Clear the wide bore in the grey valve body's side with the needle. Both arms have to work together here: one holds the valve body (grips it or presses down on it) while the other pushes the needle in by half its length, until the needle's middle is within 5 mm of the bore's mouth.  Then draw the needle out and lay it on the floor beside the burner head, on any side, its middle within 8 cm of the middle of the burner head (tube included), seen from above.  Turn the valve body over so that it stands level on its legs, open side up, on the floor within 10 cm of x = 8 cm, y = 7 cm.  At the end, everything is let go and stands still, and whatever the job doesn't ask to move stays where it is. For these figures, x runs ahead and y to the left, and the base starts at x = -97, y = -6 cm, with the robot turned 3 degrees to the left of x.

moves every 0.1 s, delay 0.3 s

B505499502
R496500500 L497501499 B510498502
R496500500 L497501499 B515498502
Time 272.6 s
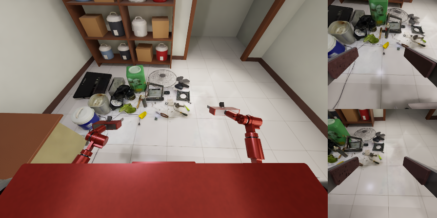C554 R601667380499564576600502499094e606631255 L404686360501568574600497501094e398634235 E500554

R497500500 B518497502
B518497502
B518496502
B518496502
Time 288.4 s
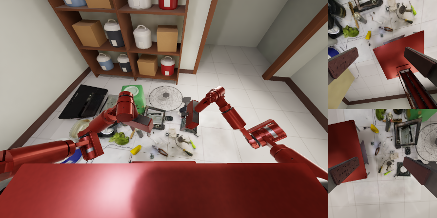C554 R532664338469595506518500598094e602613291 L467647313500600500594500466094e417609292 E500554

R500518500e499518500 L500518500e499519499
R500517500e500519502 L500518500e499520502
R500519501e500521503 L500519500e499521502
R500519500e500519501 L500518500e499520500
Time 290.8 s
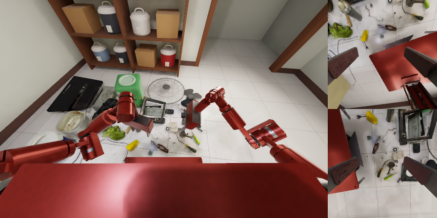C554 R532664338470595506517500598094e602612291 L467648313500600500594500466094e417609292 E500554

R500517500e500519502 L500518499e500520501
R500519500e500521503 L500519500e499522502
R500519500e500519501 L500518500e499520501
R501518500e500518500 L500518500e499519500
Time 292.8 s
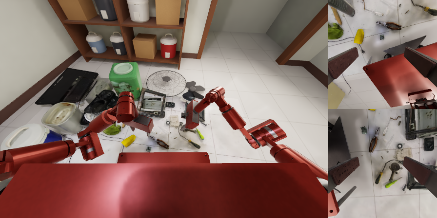C554 R532664338469595506518500598094e602613291 L467648313500600500594500466094e417609292 E500554

R500519500e500521503 L500519500e499522502
R500519500e499519501 L500519500e499520500
R500518500e499518501 L500518500e499519499
R500518500e500519503 L500517500e499520502
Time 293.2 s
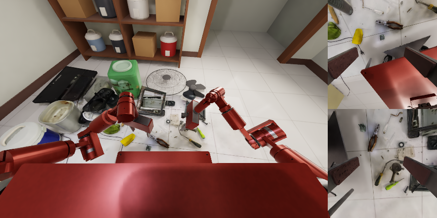C554 R532664338469595506518500598094e602612291 L467648313500600500594500466094e417609292 E500554

R500513500e500515503 L500513500e499516502
R500506500e499507501 L500507500e499508500
R500503500e499504501 L500503500e499505500
R500503501e500504502 L500503500e499505501
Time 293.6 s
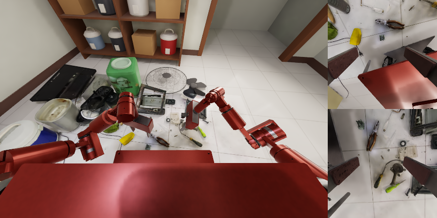C554 R532664338469595506517500598094e602612291 L467648313500600499594500466094e417609292 E500554

R500503500e500505502 L500503500e499505501
R500503500e500505502 L500503500e500506502
R500503500e500506503 L500503500e500506502
R500503500e500507503 L500503500e500507503
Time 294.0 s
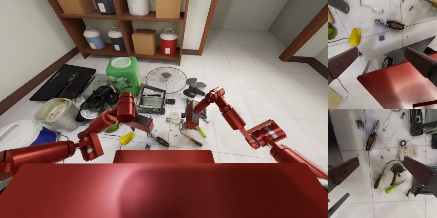C554 R532665338469595506518500598094e602613291 L467648313500600500594500466094e417610292 E500554

R500505500e500505501 L500504501e499506501
R500503500e500503501 L500503500e499504500
R500503500e500504501 L500503500e499505500
R500503500e500504502 L500503500e500505501
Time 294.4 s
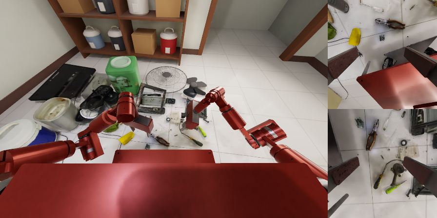C554 R532664338470595506518500598094e602613291 L467648313500600500594500466094e417610292 E500554

R500503500e500505502 L500503500e500506501
R500503500e500506502 L500503500e500506502
R500503500e500506503 L500503500e500506503
R500504500e500504501 L500503500e499505501
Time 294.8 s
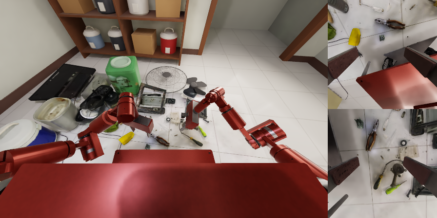C554 R532665338469595506518500598094e602613291 L467649313500600500594500466094e417610292 E500554

Re499501501 Le499502500
Re499501501 Le499502500
Re500501501 Le499502500
Re500501501 Le499502500
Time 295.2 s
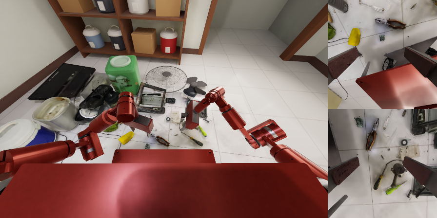C554 R532664338470595506517500598094e602614291 L467648313500600500594500466094e417611292 E500554

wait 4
R500507500e500507501 L500507500e499508500
R500514500e500514501 L500514500e499515500
R500518500e500518500 L500518500e499519499
R500519500e500518500 L500519500e499519499
R500518500e500518500 L500518500e499519499
R501518500e500518500 L500518500e499519500
R500518500e500518500 L500518500e499519500
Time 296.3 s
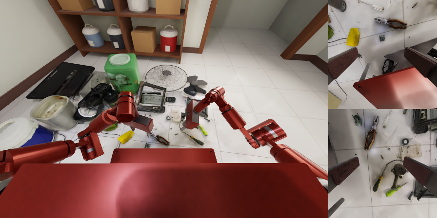C554 R532664338470595506517499598094e602613291 L467648313500600500594500466094e417610292 E500554

R500518500e499518500 L500518500e499519500
R500518500e499518500 L500518500e499519500
R500518500e500518501 L500518500e499519499
R500518500e500518501 L500519500e499519499
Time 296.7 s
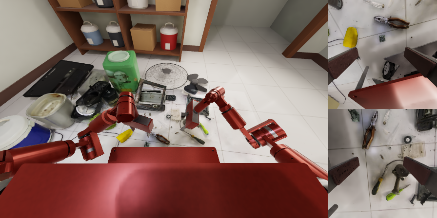C554 R532664338469595506518499598094e602613291 L467648313500600500594500466094e417610292 E500554

R500518500e500518501 L500519500e499519499
R500519500e499518500 L500518500e499519500
R500512500e499512500 L500512500e499513500
R500506500e500506501 L500506500e499507500
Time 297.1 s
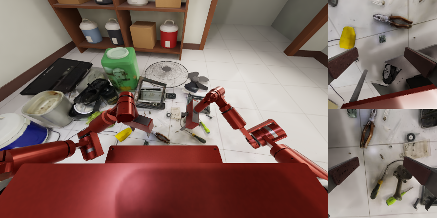C554 R532664338470595506518499598094e602612291 L467648313500600500594500466094e417609292 E500554

R500503500e500503501 L500503500e499504500
R500503500e500504501 L500503500e499505500
R500503500e500504501 L500503500e499505501
R500503500e500505502 L500503500e499505501
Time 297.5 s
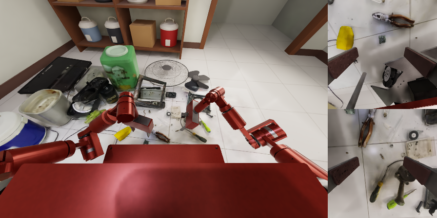C554 R532664338469595506518500598094e602613291 L467648313500600500594500466094e417610292 E500554

R500503500e500505502 L500503500e500506502
R500503500e500506503 L500503500e500507502
R500505500e500505501 L500504500e499506501
R500503500e500503501 L500503500e499504500
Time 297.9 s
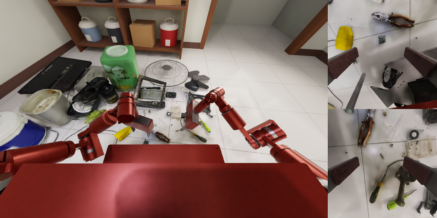C554 R532665338470595506518500598094e602613291 L467648313500600499594500466094e417610291 E500554

R500503500e500504501 L499503500e499505500
R500503500e499505502 L500503500e499505501
R500503500e500505502 L500504500e499506502
R500503500e500506503 L500503500e500506502
